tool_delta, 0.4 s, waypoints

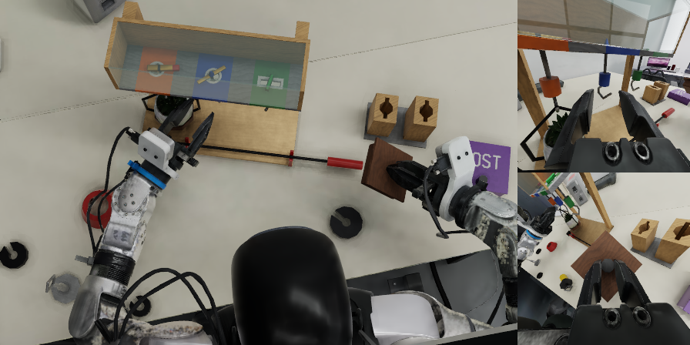R 211 951 269, -66 50 57, 75 42 51, 16. L -91 939 359, 57 -10 81, 82 0 -58, 33. Camera 1085, 0 96 27, 100 0 0

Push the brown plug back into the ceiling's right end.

R559481521534530516484 L500500500500500500501
